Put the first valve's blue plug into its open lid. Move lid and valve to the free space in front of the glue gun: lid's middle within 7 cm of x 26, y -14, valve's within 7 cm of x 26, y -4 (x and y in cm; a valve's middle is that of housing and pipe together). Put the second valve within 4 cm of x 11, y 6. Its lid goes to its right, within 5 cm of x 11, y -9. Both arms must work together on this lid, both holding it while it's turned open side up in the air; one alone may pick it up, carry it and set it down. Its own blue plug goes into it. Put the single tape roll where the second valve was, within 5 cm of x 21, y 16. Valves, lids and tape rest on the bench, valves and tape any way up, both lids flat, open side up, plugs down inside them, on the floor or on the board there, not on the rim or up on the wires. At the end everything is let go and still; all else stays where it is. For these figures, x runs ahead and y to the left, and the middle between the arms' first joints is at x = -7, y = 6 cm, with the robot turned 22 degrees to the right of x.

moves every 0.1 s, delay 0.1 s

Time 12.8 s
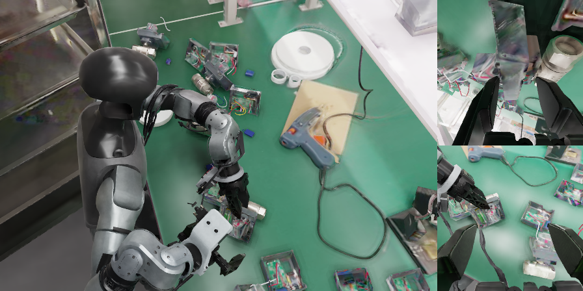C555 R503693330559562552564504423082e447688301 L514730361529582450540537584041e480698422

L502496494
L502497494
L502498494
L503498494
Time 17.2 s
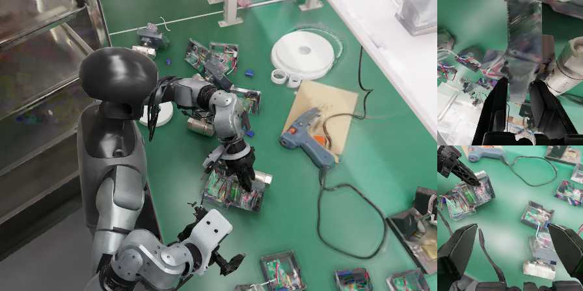C555 R503693330559562552564504423082e447688301 L519721373533583456531534589022e480693428

L504485508496499497490
L505485509496498497490
L505485508496498497490
L505484509497498497490
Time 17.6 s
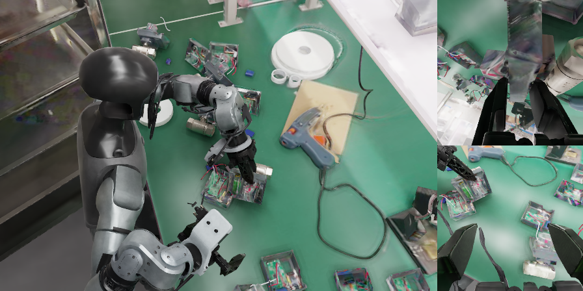C555 R503693330559562552564504423082e447688301 L520721378535583457528535590022e479693431

L505485509496498497490
L505485509497499497490
L505485508496499497490
L506484509496499497490
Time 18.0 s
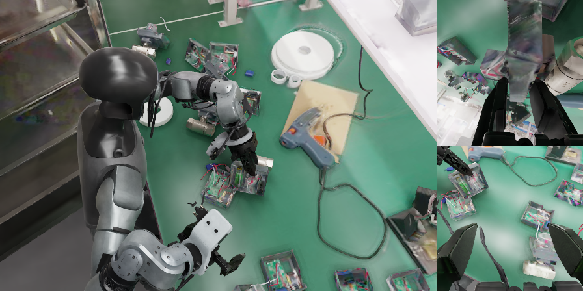C555 R503693330559562552564504423082e447688301 L522721384536584459524534591022e478693434

L507484510496498497490
L507485509496498497490
L507486509496498497490
L507487510497498496490
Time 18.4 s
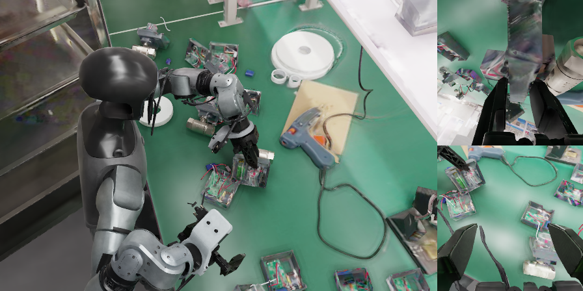C555 R503693330559562552564504423082e447688301 L523721389537584460521535591022e477693437

L508487511497497496490
L508487510497497496490
L508486509497498496490
L508486509497498496490
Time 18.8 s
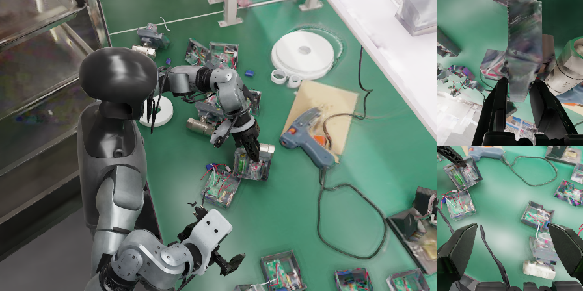C555 R503693330559562552564504423082e447688301 L524722395539583461517535592022e475693439

L508486508497498496490
L507486506497498496490
L507486505498499496490
L507486504498499496490
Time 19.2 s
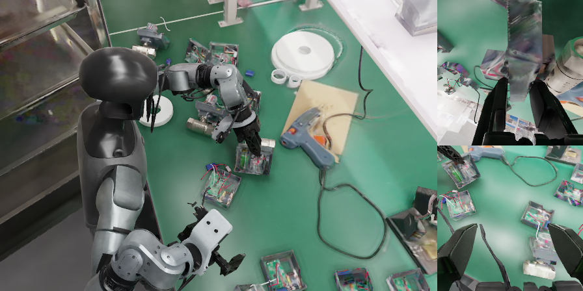C555 R503693330559562552564504423082e447688301 L526722399540584462514535593022e474693441

L506486501497500496490
L506486500497500495490
L506487500497500495490
L506488501498499496490
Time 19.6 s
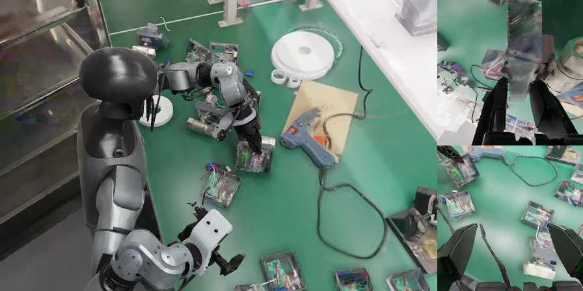C555 R503693330559562552564504423082e447688301 L526722401540583463513535593022e474693441

L506487500498500496490
L506487500497500496490
L506488500497500495490
L506487500497500495490
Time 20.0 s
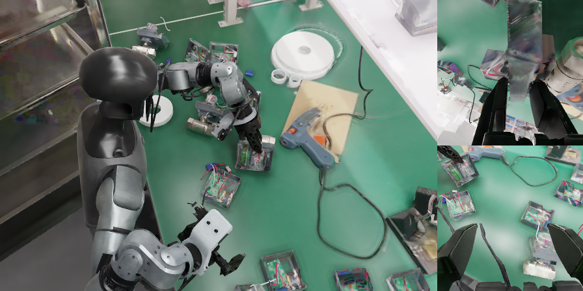C555 R503693330559562552564504423082e447688301 L527724403541584463512535593022e474693442

L506487499498500496490
L506486498498500495490
L507486499498500496490
L507486498497500495490
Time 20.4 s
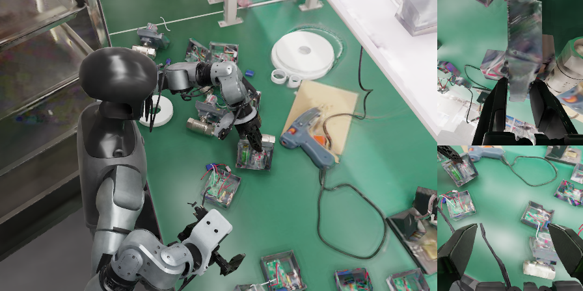C555 R503693330559562552564504423082e447688301 L527725404541584464511535593022e473694442

L506486499497500495490
L506485498497500495490
L506486499498501495490
L506486498497501495490
